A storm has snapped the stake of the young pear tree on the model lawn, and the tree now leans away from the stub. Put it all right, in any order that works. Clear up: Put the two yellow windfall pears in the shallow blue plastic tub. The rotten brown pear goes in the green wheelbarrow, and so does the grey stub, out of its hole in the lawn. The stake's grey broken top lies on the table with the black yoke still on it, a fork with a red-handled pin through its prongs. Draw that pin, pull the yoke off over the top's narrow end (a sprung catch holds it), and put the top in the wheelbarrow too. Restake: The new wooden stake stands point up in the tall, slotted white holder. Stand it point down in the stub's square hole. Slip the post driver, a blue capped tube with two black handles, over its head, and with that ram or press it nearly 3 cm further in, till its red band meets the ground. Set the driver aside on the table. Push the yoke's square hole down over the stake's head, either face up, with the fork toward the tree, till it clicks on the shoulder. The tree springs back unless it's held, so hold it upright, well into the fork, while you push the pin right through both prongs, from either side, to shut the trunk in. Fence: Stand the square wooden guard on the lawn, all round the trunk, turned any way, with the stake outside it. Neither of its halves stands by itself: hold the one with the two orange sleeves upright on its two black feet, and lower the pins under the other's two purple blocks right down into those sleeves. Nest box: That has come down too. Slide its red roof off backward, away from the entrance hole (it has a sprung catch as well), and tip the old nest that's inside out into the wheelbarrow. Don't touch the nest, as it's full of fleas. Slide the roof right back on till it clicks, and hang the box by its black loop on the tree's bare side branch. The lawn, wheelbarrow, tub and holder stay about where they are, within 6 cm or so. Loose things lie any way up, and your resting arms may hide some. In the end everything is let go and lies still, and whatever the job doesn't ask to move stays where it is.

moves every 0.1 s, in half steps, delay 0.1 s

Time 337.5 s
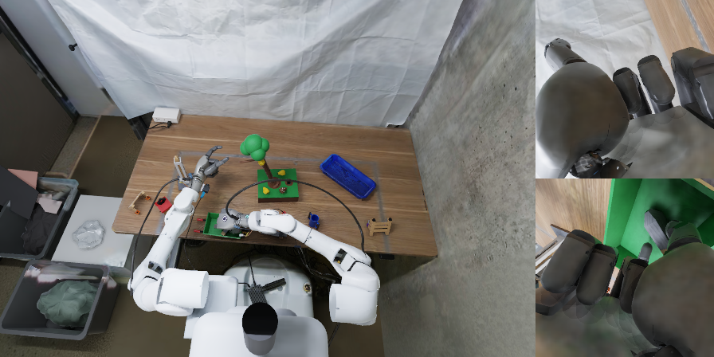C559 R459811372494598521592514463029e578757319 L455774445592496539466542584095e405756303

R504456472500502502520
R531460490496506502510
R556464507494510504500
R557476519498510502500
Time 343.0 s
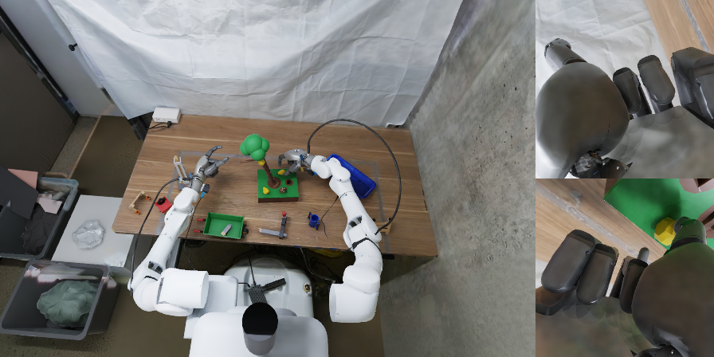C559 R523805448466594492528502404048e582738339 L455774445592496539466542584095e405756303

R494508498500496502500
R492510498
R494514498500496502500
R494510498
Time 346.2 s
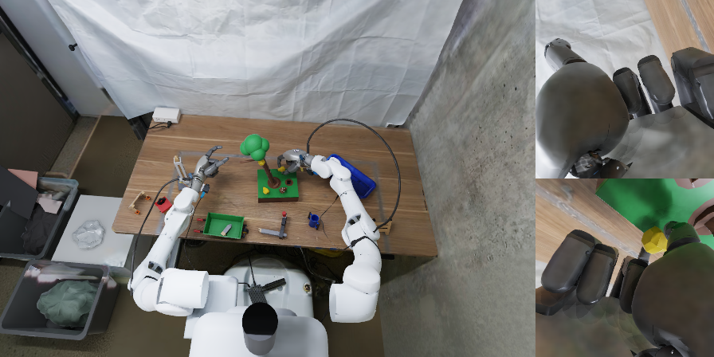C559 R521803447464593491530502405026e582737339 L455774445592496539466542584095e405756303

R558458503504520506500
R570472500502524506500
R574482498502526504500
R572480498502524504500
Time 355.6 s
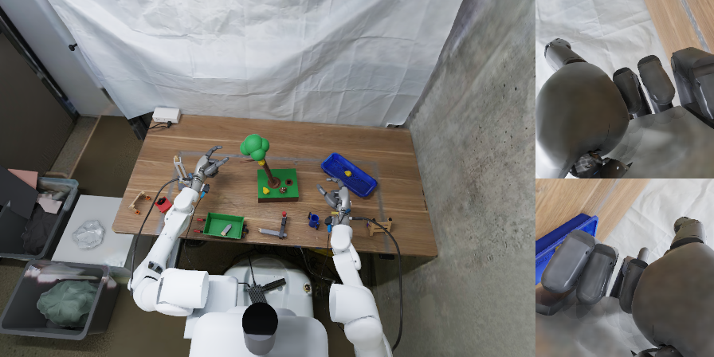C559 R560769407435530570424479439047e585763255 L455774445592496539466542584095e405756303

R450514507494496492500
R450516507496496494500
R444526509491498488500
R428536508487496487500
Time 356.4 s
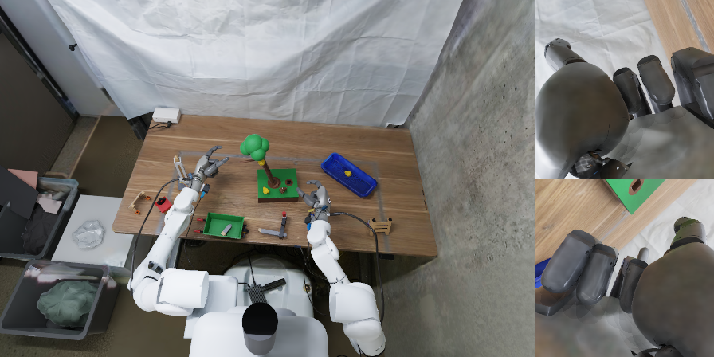C559 R541781409439549563423482439048e582767268 L455774445592496539466542584095e405756303

R448514509496496494500
R450514509496496492500
R444528509491498488500
R424534510487496489500
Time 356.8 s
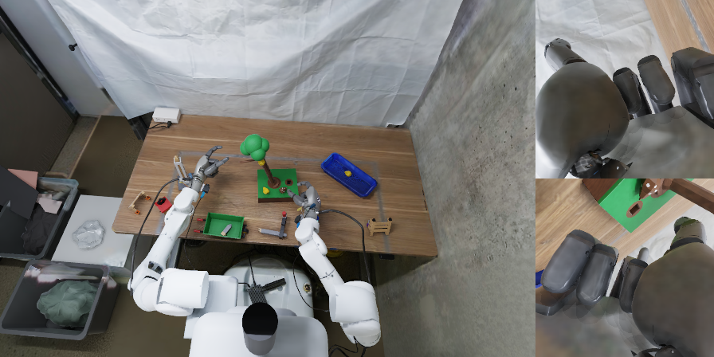C559 R531787410442557559422484439048e578769276 L455774445592496539466542584095e405756303

R448516509494496492500
R451512511494496492500
R451522511491498490500
R440522507491496490500
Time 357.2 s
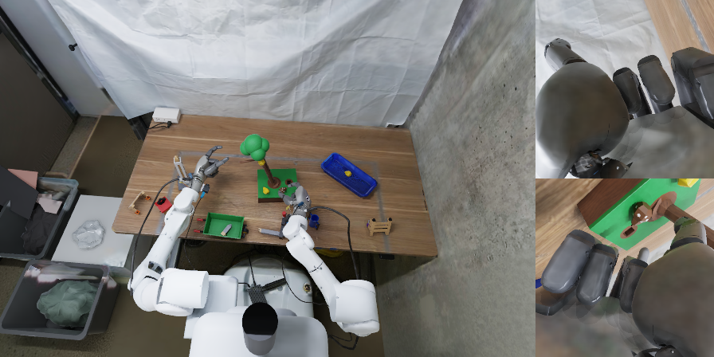C559 R522793411445565553422485439048e572770284 L455774445592496539466542584095e405756303

R450516509494496492500
R468508508496498496500
R476506505498498496500
R478506503498500496500
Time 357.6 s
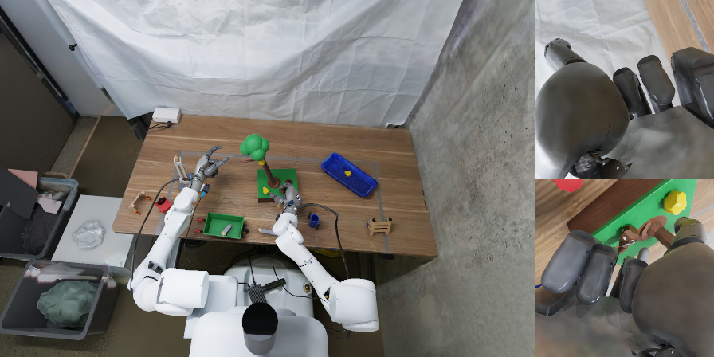C559 R514796412447570549423485438048e566770290 L455774445592496539466542584095e405756303

R476508503498498496500
R478504503498498496500
R482504505
R480502505498500498500
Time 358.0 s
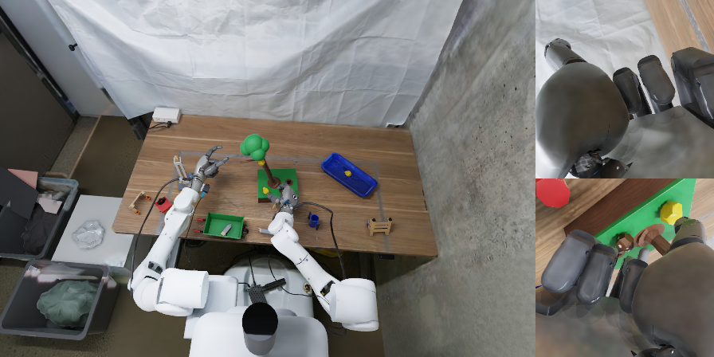C559 R511798412449572547423486438048e564770293 L455774445592496539466542584095e405756303

R482504503498500498500
R482502503498498498500
R488500503
R492498502e488500497
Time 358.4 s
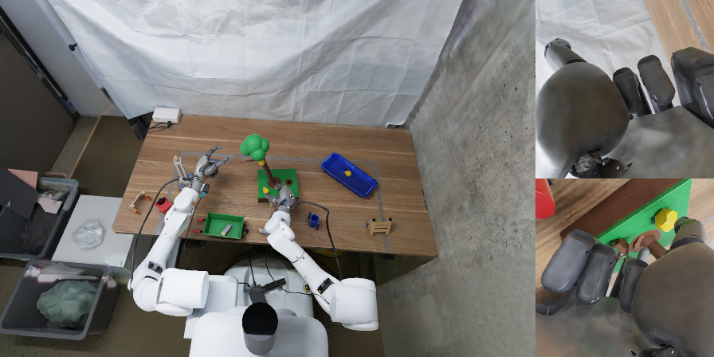C559 R508800413450574546423486438048e561770295 L455774445592496539466542584095e405756303

R494498500e488502493
R494500496
hold
hold
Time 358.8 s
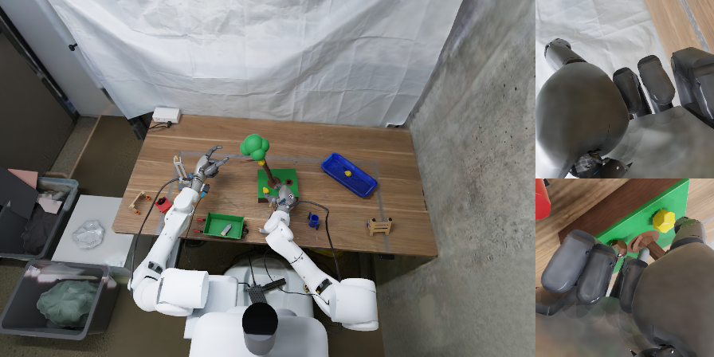C559 R508800413450574545423486438048e560770294 L455774445592496539466542584095e405756303

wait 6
R496506504
R494510506500502498500
R492514508
R489514513
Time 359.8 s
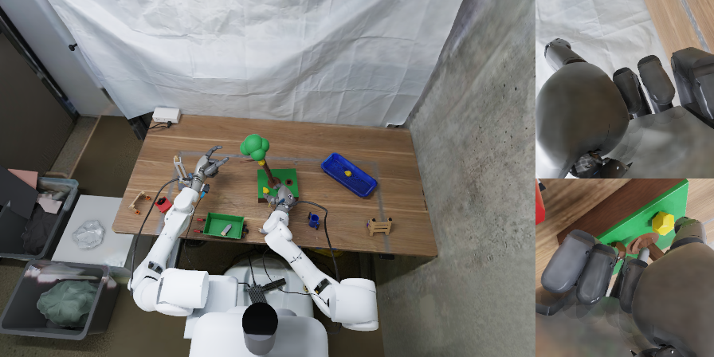C559 R507801413451574546422486438048e558770294 L455774445592496539466542584095e405756303

R489516513498500498500
R489516513
R489512511e476498503
R488512509e476498499
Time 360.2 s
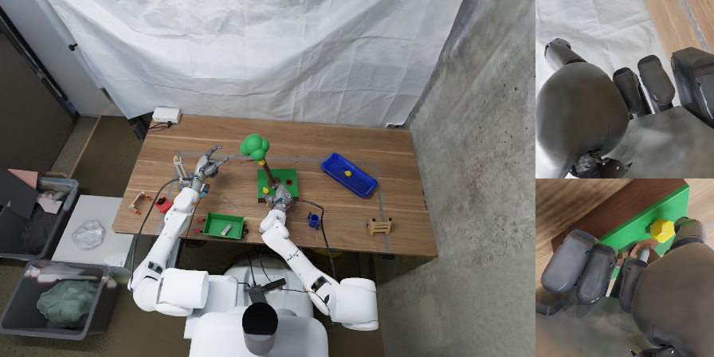C559 R505803416452575545422487439048e556769296 L455774445592496539466542584095e405756303

R492514504498502500500
R494516504
R494510508
R498506508
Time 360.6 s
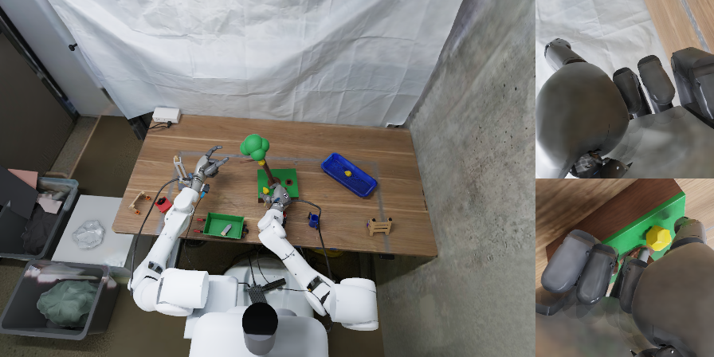C559 R503806417452575545422486439048e552769296 L455774445592496539466542584095e405756303

R500504506500502498495
R502506504500502498495
R500504502500500500491
R502502502500500500491
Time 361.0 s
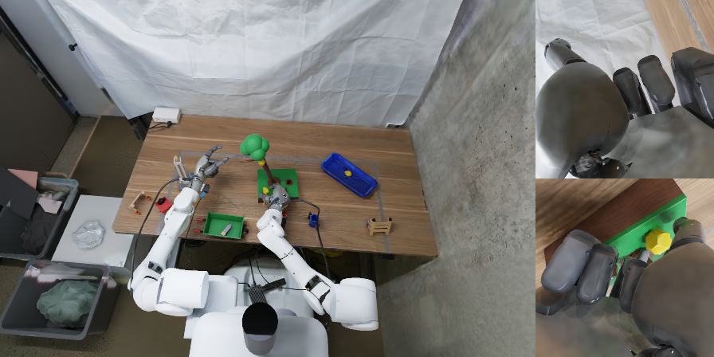C559 R502807417453575545421487440044e551769296 L455774445592496539466542584095e405756303

R502500502500500500491
R502502500500500500491
R502502500500500500491
R502502500500500500491
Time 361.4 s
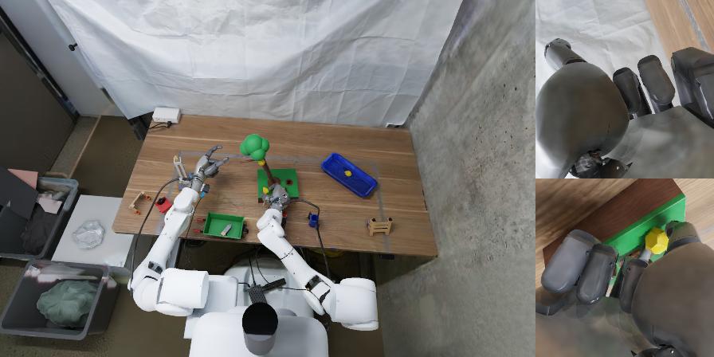C559 R502807418452575545421487440028e551769296 L455774445592496539466542584095e405756303

R504502500500500500491
R502502500500500500495
R502502500500500500495
R500500500500500500495
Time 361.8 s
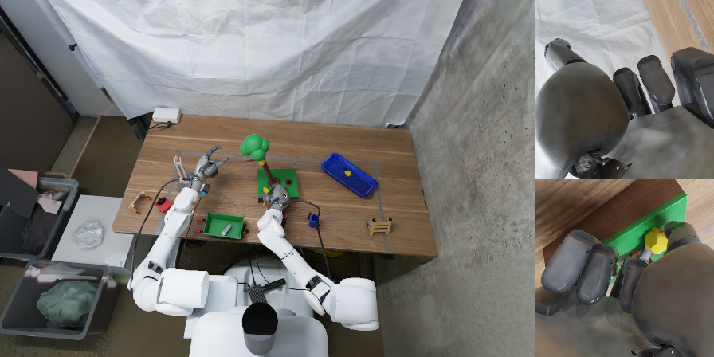C559 R503807418452575545421487440026e551769296 L455774445592496539466542584095e405756303

R500500500500500500505
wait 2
R500486500
R500472500
R512452501500498498500
R524440503
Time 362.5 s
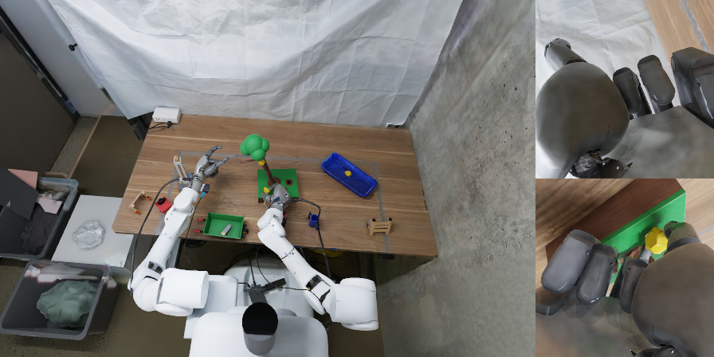C559 R503805417452576544421486440026e553769297 L455774445592496539466542584095e405756303

R556432505502494496500
R578434504500492494500
R587440507500492492500
R574450504500494494500
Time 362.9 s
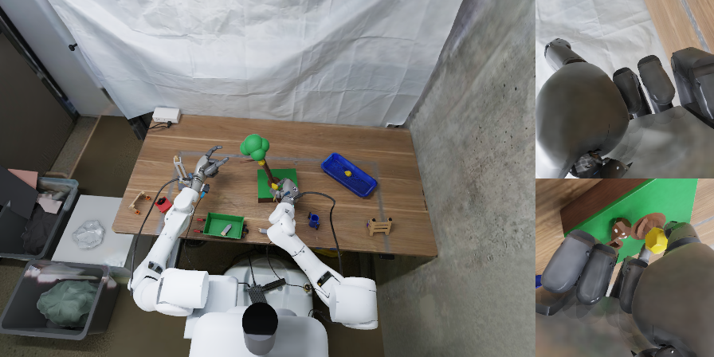C559 R514794417452578541424487436026e562768300 L455774445592496539466542584095e405756303

R564462500500494496500
R566462500500496496500
R570458502498496494500e550490505
R568456504500496494500
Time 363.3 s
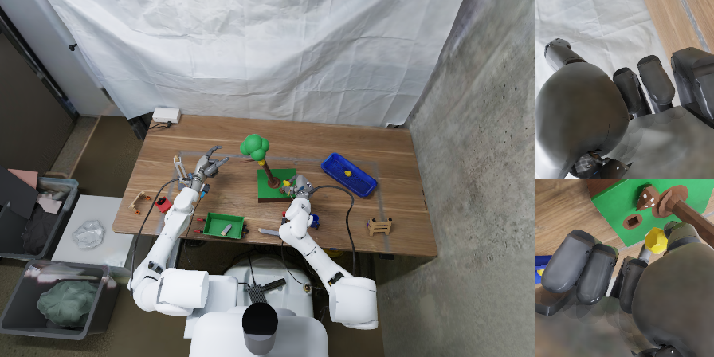C559 R527786416453580537427488433026e572767301 L455774445592496539466542584095e405756303

R568456504500494496500
R570456504500494496500
R572452506502494494500
R573464512502494494500e537488488
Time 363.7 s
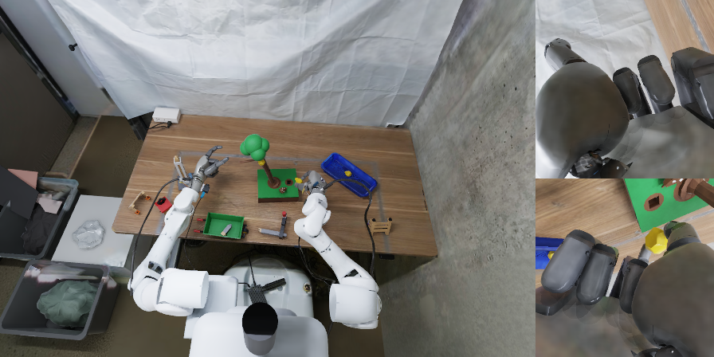C559 R540779416453582533429488430026e583764302 L455774445592496539466542584095e405756303

R575476518500494494500e523496481
R565494512
R557512521498498496500
R554528531498496496500
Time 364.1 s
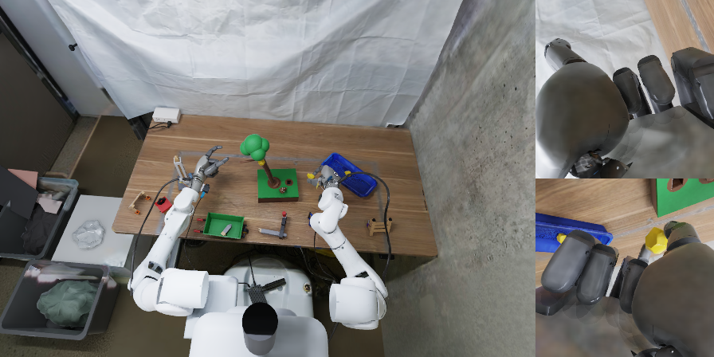C559 R552775419454583531432490427026e589762300 L455774445592496539466542584095e405756303

R560534535498496496500e499504488
R560536535498498496500e500502494
R558538535498498496500
R556536535498496496500
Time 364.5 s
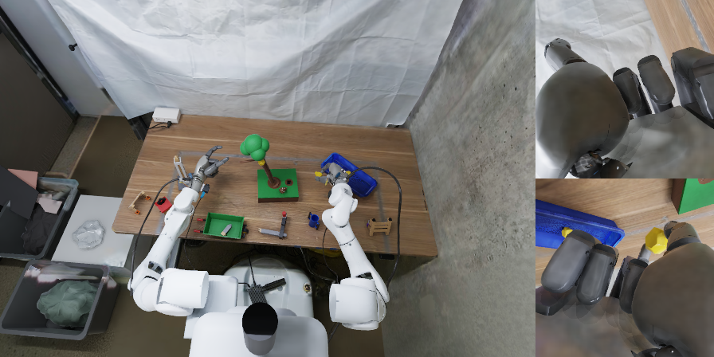C559 R562782426456585528435491425026e591762298 L455774445592496539466542584095e405756303

R558534537498496496500
R560534541498498496500
R560532541498498496500
R558530541498496496500
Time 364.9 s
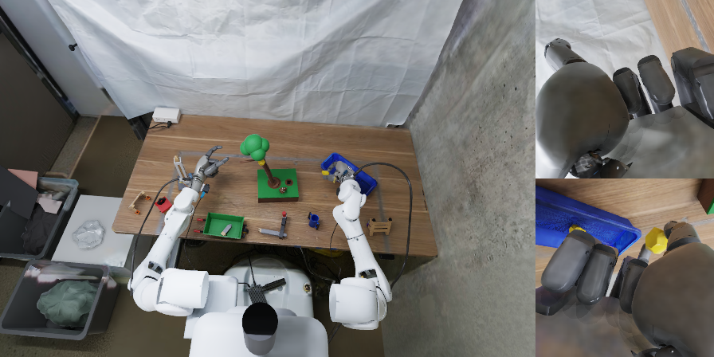C559 R572790433457587525437491423026e593760300 L455774445592496539466542584095e405756303

R560530541500496496500
R558530541500496496500
R558532539498496496500
R558530541498496496500
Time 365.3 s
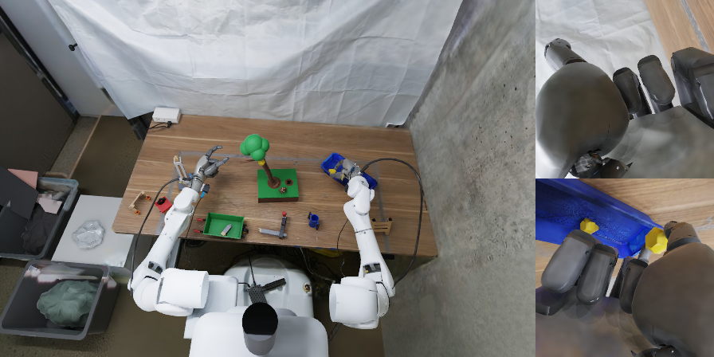C559 R583797440458588522440491421026e595757304 L455774445592496539466542584095e405756303

R558528541500496496500
R554532541500496496500
R546534535498498496500
R538530530498498496500
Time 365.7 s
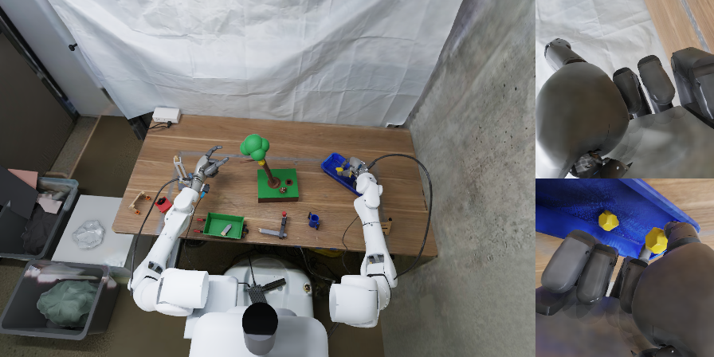C559 R594804447459589520442492419026e597753311 L455774445592496539466542584095e405756303

R519514519
R507516512
R500524508
R500530504
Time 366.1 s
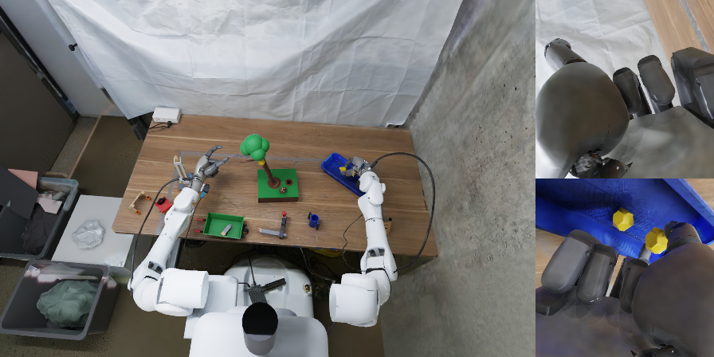C559 R598809450461590520442492419026e597751315 L455774445592496539466542584095e405756303

R496524504
R496512504
R494510504
R494510502
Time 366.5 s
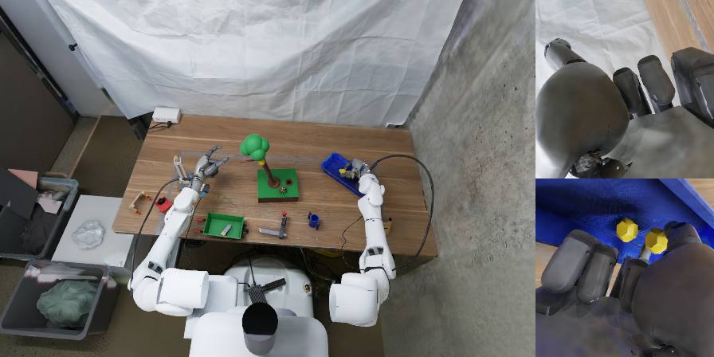C559 R599813450460590519442492419026e596751316 L455774445592496539466542584095e405756303

R492514502
R492514502
R492514502
R494508502
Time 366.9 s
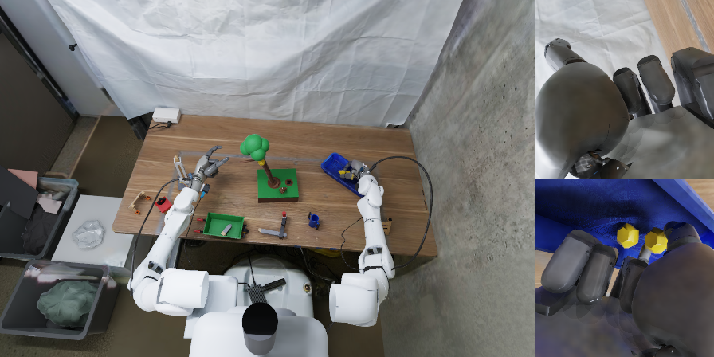C559 R599816450460590519442492419026e595751317 L455774445592496539466542584095e405756303

R494502502
R494498502
R494498504
R494498502
R494498502
R494498502
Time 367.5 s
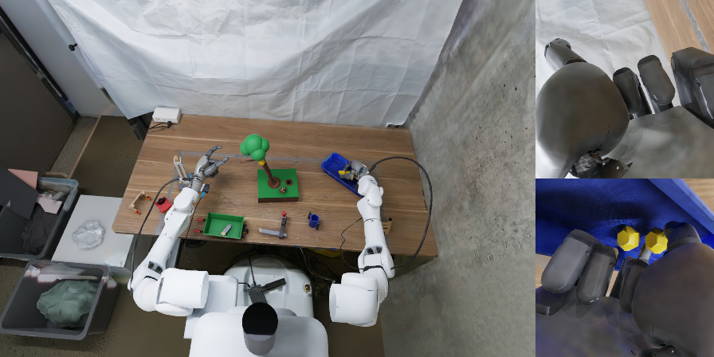C559 R599816450460590519442492419026e595751317 L455774445592496539466542584095e405756303

R496500500
hold
hold
hold
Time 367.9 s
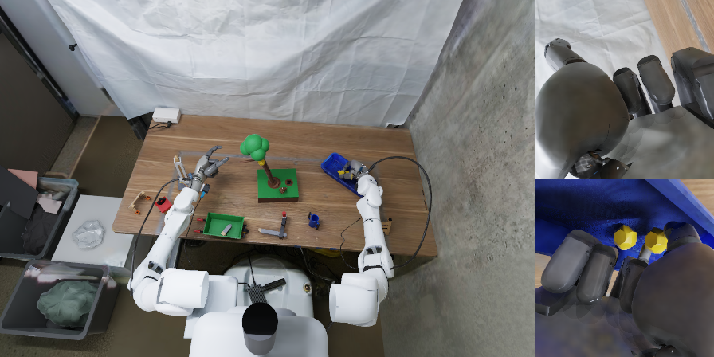C559 R598816450460590519442492419026e595751317 L455774445592496539466542584095e404756303

hold
R500500500500500500518 L507502476500500506460
R500500500500500500518 L511506449501500510460
R500492500500500500510 L518510431499500512481
R500484500 L520514425499500514500
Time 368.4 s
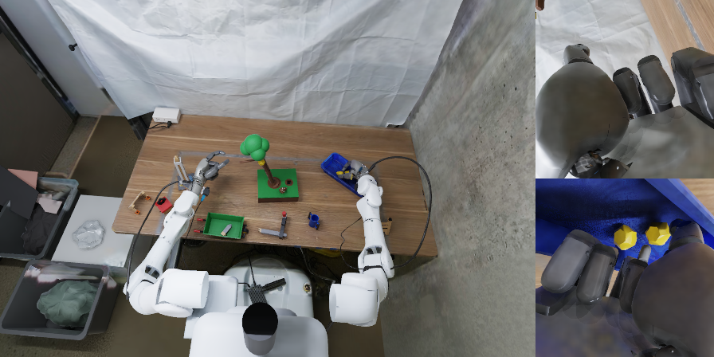C559 R598816450460590519443492419037e595751317 L456774439592501539464540584052e402755298

R502480500 L520510429499502514500
R508474500 L532516438497502516500
R508470500 L545520443497500520500
R506472500 L545516453499502516500
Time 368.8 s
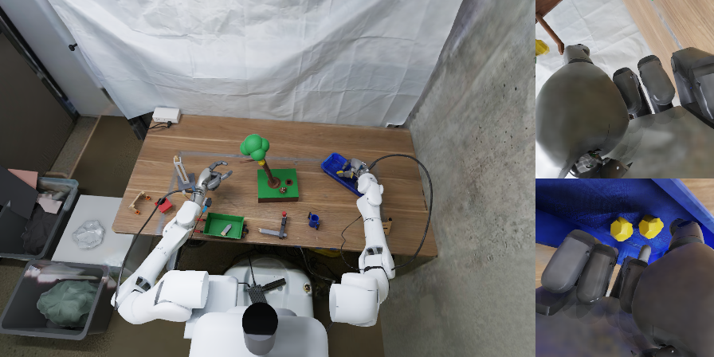C559 R597812451460590519443492418037e595751317 L461777427591512540459536584052e397752289

R506476500 L554522459499502518500
R506480498 L558528467499500522500
R506480498 L566524466497502518500
R506488500 L566524466497502518500
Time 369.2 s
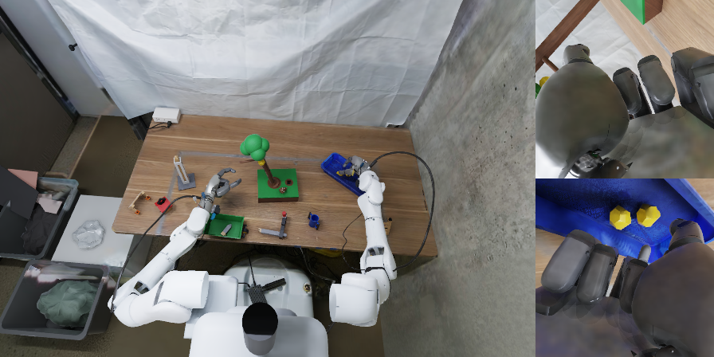C559 R597807451460590519443492418037e596751316 L471782420588525540454530584052e396751286

R506496500 L566522468499502522500
R506500500 L566520468499502520500
R506500498 L568520468499502518500
R506500498 L570522468499502520500
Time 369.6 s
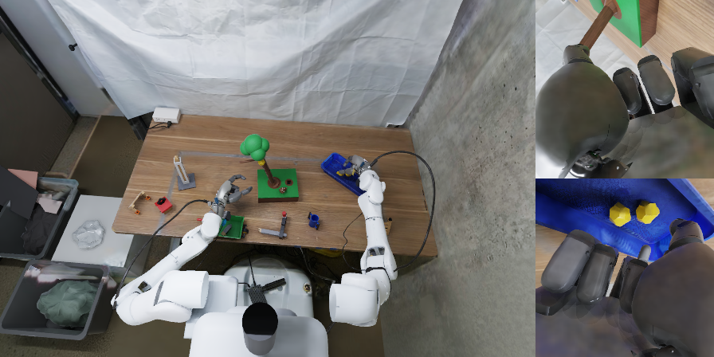C559 R597806451460590519443492418037e597750316 L482787414583539539450523583052e398753287

R506500500 L566522468497502518500
L568520468497502518500
L570522468499502520500
L570520468499502518500
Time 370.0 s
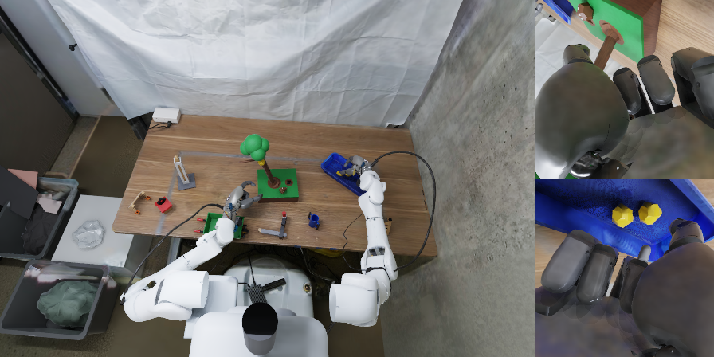C559 R598807450460590519442492419037e597750316 L493792408576552539447516583052e403757290

L571522472497502520500
L573524476497502524500
L563516480499504518500
L552510507499504514500
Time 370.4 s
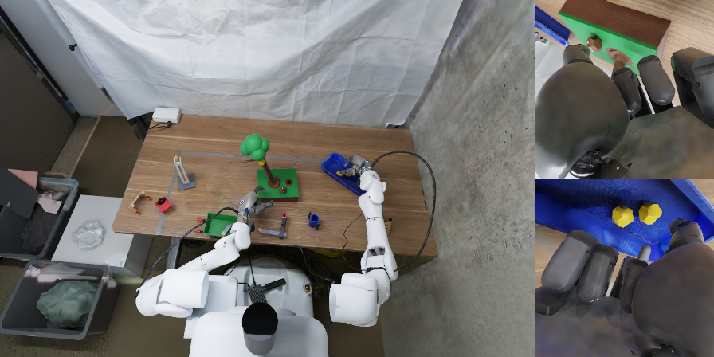C559 R598806450460590519443492419037e597750316 L505797404567564538445508583052e412762295

L534512532499500516500
L530504540501500514500
L524504531501502512500
L515504525500502508500
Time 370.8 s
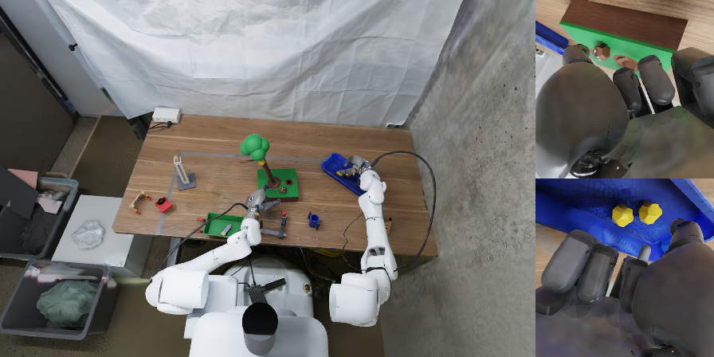C559 R598806450460590519443492419037e597750316 L512799408560571537445503584052e419764303

L511502523500500506500
L509500522
L509500518500500504500
L505502516500500506500
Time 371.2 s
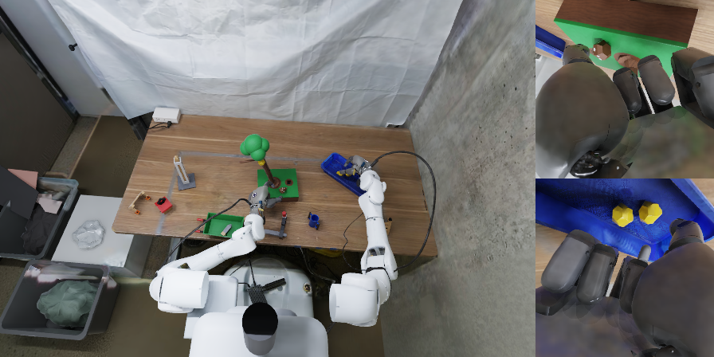C559 R598806450460590519443492419037e597750316 L514800412558573537445501584052e423764308

L507502516
L507500516500500504500
L505500512
L504498508
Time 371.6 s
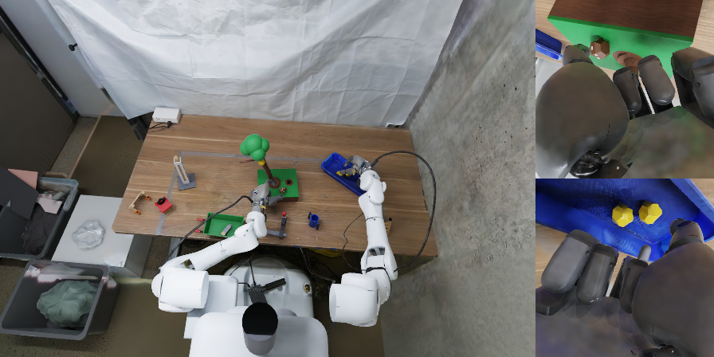C559 R598806450460590519443492419037e597750316 L515800415555575537445499584052e424764311

hold
hold
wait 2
L504504502
L508510504
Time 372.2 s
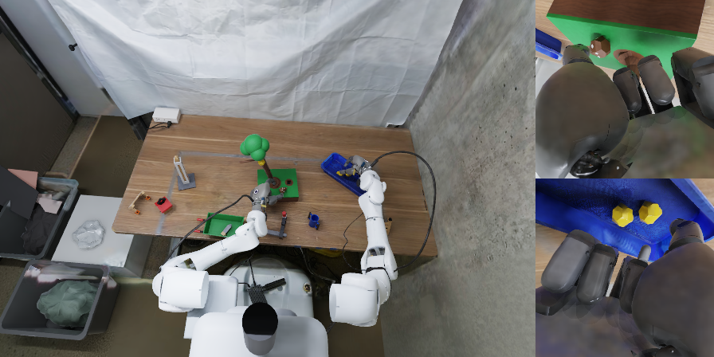C559 R598806450460590519443492419037e597750316 L515800416555575537445499584052e425764312

L512514505
L514514507500500502500
L515514509
L515514509
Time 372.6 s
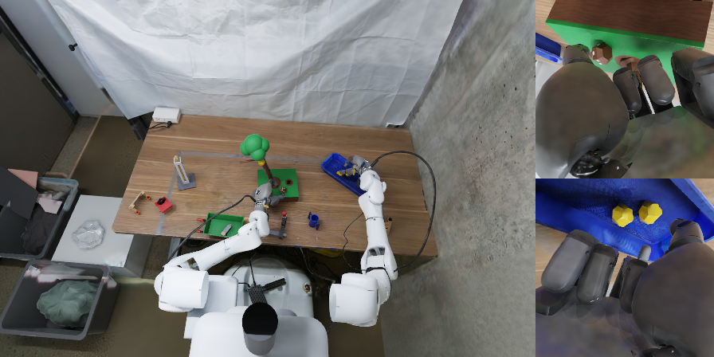C559 R598806450460590519443492419037e597750316 L517803417555575537445499584052e427765313

L508510506
L506508506
L508508506
L510508505
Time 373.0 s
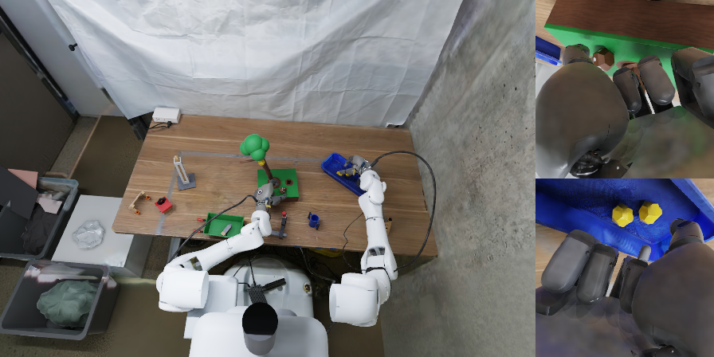C559 R598806450460590519443492419037e597750316 L519805418554575537445499584052e430765314

L510510505500500502500
L510508507
L506506506
hold
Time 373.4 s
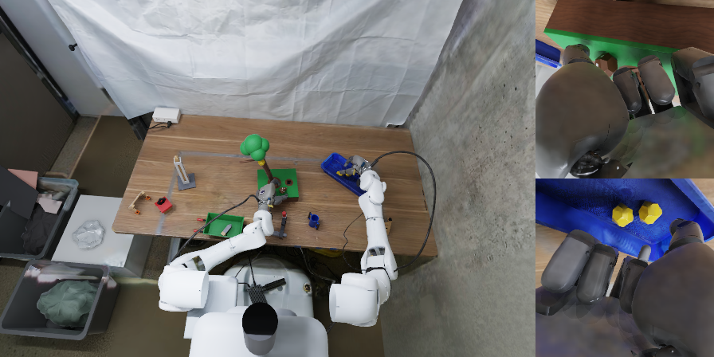C559 R598806450460590519443492419037e597750316 L521807419554576537445498584052e432765315

hold
L502498500500500500495
L502498500500500500495
L502498500500500500491
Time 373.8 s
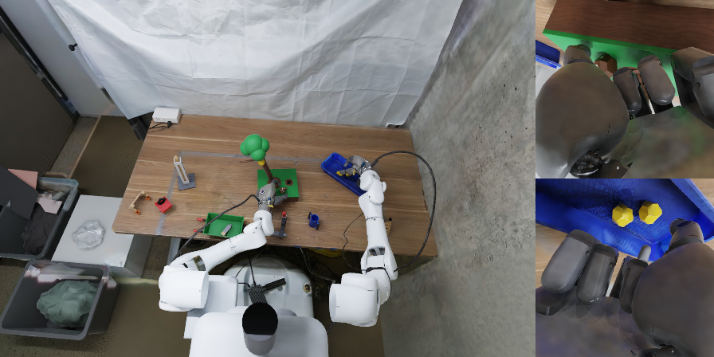C559 R598806450460590519443492419038e597750316 L521808419553576537445498583048e432765315

L500500500500498500491
L500500500500498500491
L500500500500500500491
L498502500500500500491
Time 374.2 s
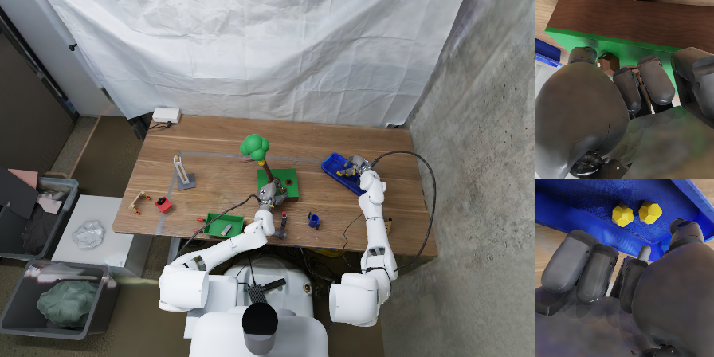C559 R598806450460590519443492419038e597750316 L521807419554576537445498583032e433765315

L498502500500500500491
L498500500500500500491
L498500500500500500495
L498500500500500500495
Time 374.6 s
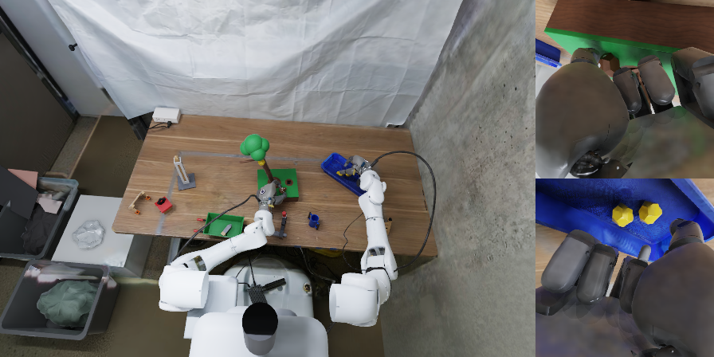C559 R598806450460590519443492419038e597750316 L521807419553576537445498583027e432765315

L500500500500500500495
L500500500500500500505
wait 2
L500486500
L500472500
L491458486500504498500
